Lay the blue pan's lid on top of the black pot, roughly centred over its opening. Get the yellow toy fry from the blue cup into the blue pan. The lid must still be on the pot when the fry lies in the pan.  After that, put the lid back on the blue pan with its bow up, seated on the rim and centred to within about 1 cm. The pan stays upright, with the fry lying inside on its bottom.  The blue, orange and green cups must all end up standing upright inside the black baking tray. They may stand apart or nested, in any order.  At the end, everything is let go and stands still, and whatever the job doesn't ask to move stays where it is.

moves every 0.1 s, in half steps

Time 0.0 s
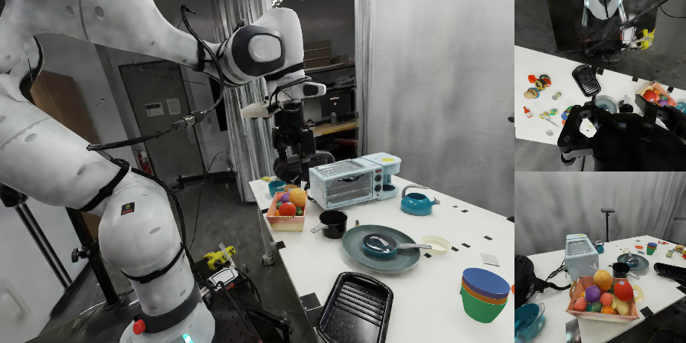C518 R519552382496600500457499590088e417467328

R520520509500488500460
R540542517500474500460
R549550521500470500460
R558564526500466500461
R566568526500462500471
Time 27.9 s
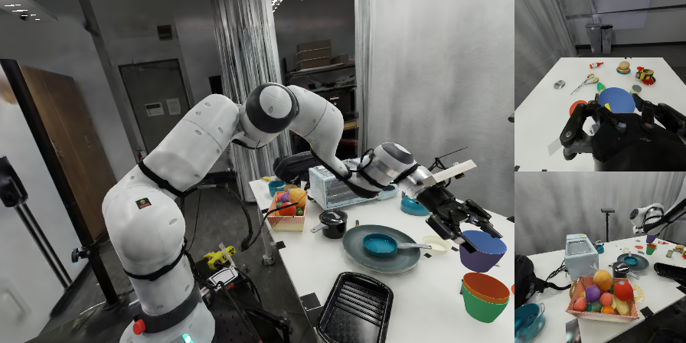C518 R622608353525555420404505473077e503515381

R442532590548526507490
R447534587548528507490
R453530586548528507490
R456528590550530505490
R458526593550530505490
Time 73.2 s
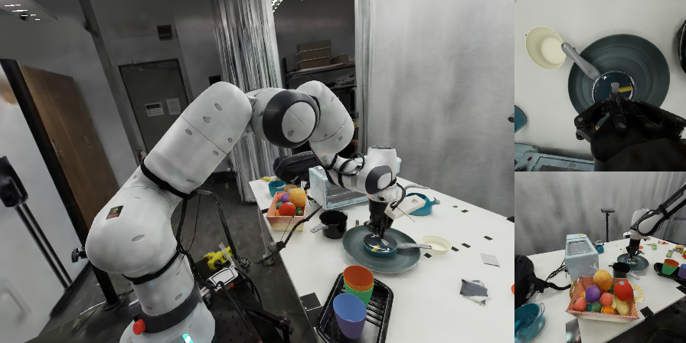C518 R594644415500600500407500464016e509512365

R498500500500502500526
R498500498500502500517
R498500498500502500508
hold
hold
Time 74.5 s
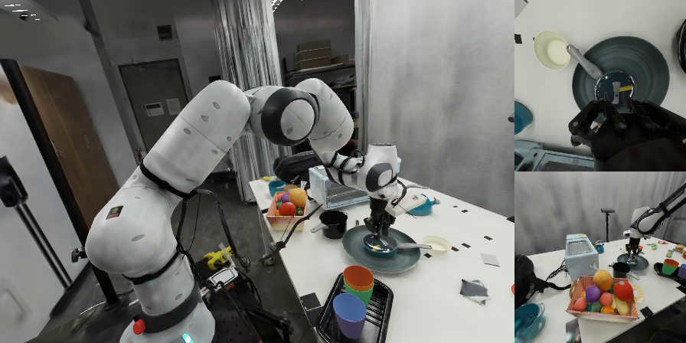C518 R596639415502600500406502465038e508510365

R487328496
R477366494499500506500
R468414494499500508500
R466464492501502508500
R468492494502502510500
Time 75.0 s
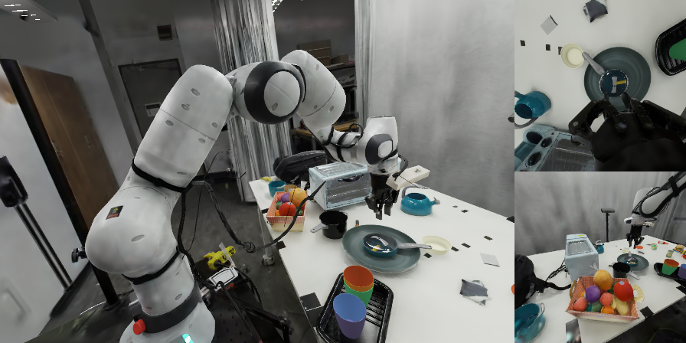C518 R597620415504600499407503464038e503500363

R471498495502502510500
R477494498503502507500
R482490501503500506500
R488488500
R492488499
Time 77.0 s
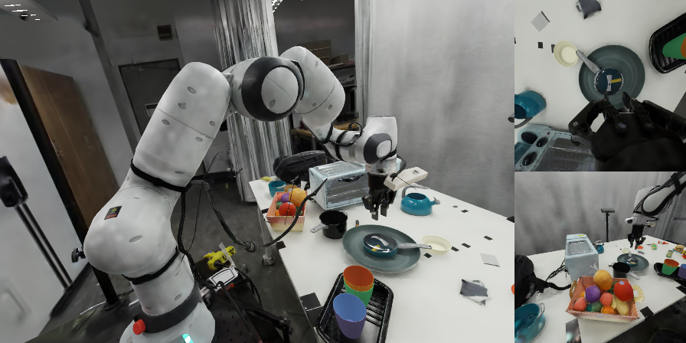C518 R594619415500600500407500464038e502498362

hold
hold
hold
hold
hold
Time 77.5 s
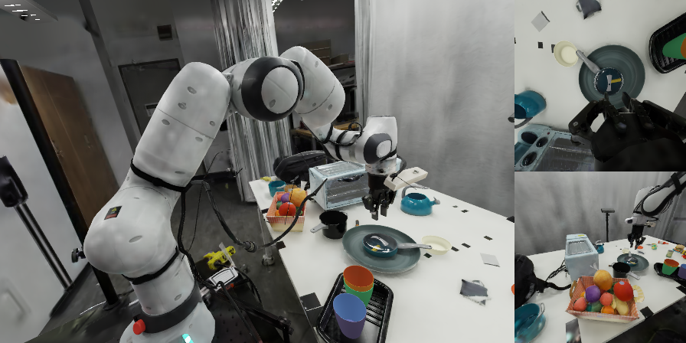C518 R594619415500600500407500464038e502498362

done
